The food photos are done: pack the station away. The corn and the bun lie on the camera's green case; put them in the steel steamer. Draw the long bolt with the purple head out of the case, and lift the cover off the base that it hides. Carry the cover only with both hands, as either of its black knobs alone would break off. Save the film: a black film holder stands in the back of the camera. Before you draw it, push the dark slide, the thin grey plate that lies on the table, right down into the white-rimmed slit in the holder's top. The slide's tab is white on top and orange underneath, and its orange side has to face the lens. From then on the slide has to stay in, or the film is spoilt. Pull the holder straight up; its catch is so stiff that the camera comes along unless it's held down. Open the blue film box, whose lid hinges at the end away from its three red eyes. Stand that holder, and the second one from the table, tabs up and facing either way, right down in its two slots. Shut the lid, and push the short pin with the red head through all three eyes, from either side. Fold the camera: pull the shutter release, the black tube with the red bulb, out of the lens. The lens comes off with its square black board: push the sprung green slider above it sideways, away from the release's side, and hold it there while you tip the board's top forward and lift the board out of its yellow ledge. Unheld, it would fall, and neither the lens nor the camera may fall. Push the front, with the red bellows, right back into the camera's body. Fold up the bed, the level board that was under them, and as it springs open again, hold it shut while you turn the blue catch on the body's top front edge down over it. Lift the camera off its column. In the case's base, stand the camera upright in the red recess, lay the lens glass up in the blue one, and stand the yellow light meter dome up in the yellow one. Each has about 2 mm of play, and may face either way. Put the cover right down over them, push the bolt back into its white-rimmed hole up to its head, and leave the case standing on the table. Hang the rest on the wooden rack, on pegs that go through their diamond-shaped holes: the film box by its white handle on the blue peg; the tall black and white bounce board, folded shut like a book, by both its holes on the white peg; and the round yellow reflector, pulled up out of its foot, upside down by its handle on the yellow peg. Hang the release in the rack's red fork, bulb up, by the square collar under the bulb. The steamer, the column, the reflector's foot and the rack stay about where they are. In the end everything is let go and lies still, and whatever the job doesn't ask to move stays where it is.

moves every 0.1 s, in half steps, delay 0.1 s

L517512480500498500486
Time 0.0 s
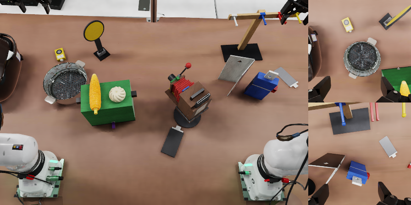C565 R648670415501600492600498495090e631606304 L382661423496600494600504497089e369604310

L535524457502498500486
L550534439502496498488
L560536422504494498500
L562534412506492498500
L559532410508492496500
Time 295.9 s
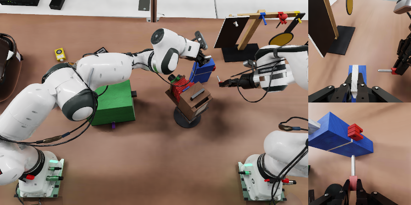C565 R590745385438574528579558521015e621604293 L571722409572567518524500403011e431657331

R493506542 L482572489494502510490
R495506538 L482572489494502510490
R499506534 L482572489494502510490
R501506530 L482572489494502510490
R503504526 L482572489494502510490
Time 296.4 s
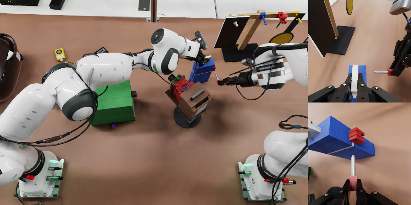C565 R588745388438573528578559521015e622604295 L571722409572567518524500403011e431657331

R503504526 L482572489494502510490
R503504526 L482572489494502510490
R501504522 L482572489494502510490
R498504514 L482572489494502510490
R498502508 L482572489494502510490
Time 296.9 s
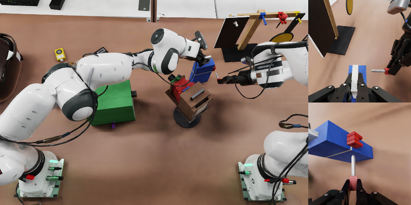C565 R589745390440574529580557520015e623605297 L571722409572567518524500403011e431657331

L482572489494502510490
L482572489494502510490
L482572489494502510490
R502498498 L482572489494502510490
R502498498 L482572487494502510490
R500496504500498500490 L482572489494502510490
R498496510498496500490 L482572489494502510490
R498496512 L482572487494502510490
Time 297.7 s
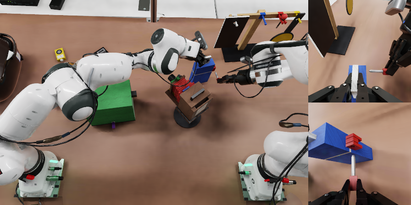C565 R588745392440574529580557519015e624605298 L571722409572567518524500403011e431657331

R496498514 L482572489494502510490
R496504514498494498490 L482572489494502510490
R496506514496494498490 L482572487494502510490
R498508514496494498490 L482572487494502510490
R500508508 L482572489494502510490
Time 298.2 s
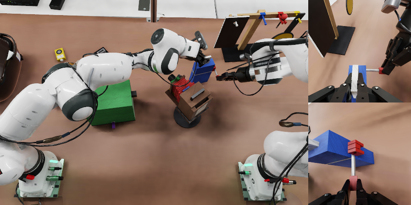C565 R588744395439574529580557519015e624605299 L571722409572567518524500403011e431657331

R502508504 L482572489494502510490
R502508500 L482572489494502510490
R504508498 L482572487494502510490
R504506498 L482572487494502510490
R504506498 L482572489494502510490
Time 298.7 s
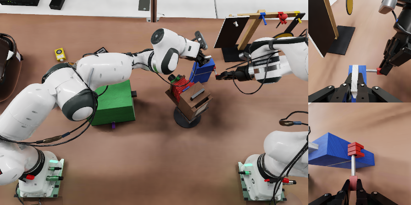C565 R587744396439574528579558519015e625605301 L571722409572567518524500403011e431657331

R504506498 L482572489494502510490
R504504500 L482572489494502510490
R504502500 L482572487494502510490
L482572487494502510490
L482572487494502510490
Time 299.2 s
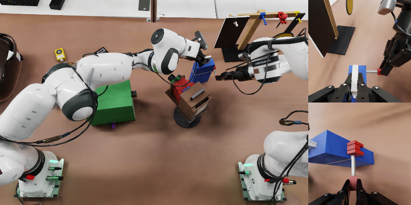C565 R587745395439575526580557520015e625606302 L571722409572567518524500403011e431657331

L482572489494502510490
L482572489494502510490
L482572487494502510490
L482572487494502510490
L482572489494502510490
R496500502 L482572489494502510490
R494500508 L482572487494502510490
R494500512 L482572489494502510490
R492502514 L482572489494502510490
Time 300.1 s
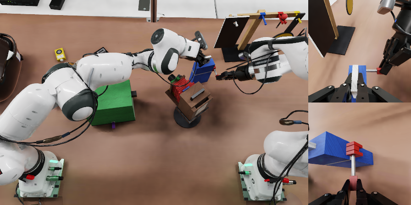C565 R588745396439575527580557520015e625606302 L571722409572567518524500403011e431657331

R492504516 L482572487494502510490
R493504520 L482572487494502510490
R495502520 L482572487494502510490
R494502516 L482572487494502510490
R496502510 L482572487494502510490
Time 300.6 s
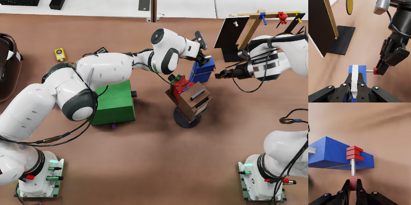C565 R587745399439575526579557521015e626606304 L571722409572567518524500403011e431657331

R496502506 L482572487494502510490
R498502504 L482572487494502510490
L482572487494502510490
L482572487494502510490
L482572489494502510490
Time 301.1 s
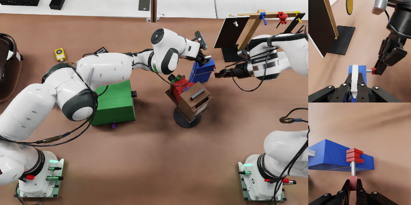C565 R587745400439575527579558520015e627606305 L571722409572567518524500403011e431657331

L482572487494502510490
L482572487494502510490
L482572487494502510490
L482572487494502510490
L482572487494502510490
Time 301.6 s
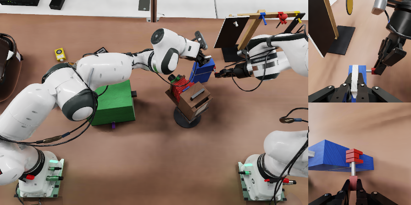C565 R586745400439575527580557520015e627607306 L571722409572567518524500403011e431657331

R496500506 L482572487494502510490
R496500512 L482572487494502510490
R495500520 L482572487494502510490
R495500524 L482572487494502510490
R495502524 L482572487494502510490
R495502522 L482572487494502510490
R495502518 L482572487494502510490
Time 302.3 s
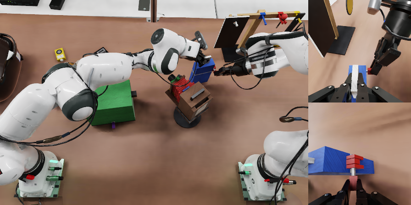C565 R586745403440575527580557520015e628607308 L571722409572567518524500403011e431657331

R497502518 L482572487494502510490
R497500518 L482572487494502510490
R496500516 L482572487494502510490
R498500510 L482572487494502510490
R498500504 L482572487494502510490
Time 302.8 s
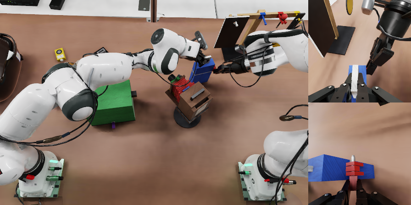C565 R585745406439575527580557520015e629608310 L571722409572567518524500403011e431657331

L482572487494502510490
L482572487494502510490
L482572487494502510490
L482572487494502510490
L482572487494502510490
L482572487494502510490
L484560488496502508490
L488548490496502506490
L490536492498502504490
L494524494
R500500502500500500519 L496512496500500502490
R500500502500500500519 L500500498
R500500502500500500519
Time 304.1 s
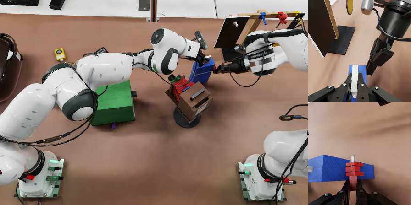C565 R585745407440575527580557520019e629608311 L571722410572567518524500403011e431657331

R498500500500500500511
R512476492 L500500496500500500529
R530456485 L500500496500502498529
R543434477 L500500496500502498529
R555416470500500498500 L500500496500502498518
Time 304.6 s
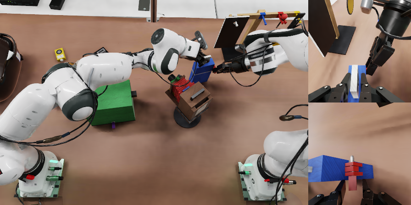C565 R586744407439575526580557520034e629608309 L571722410572567519525501403028e430657331

R539402469496498484536 L476480493500500500506
R517398464491496470536 L450458489
R483404468487494460535 L427438482
R459408477487492454522 L409422473
R448414485487492454510 L391412465
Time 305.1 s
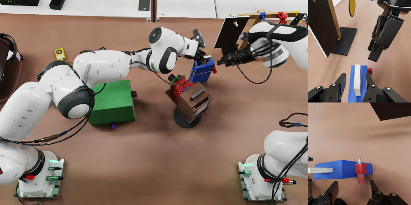C565 R588728407449584520586547520066e623605297 L568718410573566520526501403040e427651331

R448420491485492454500 L379410461
R456426497483494454500 L365408460
R462428501483494454500 L357408462
R472440505483494462500 L365418464
R478456507485496470500 L383434465
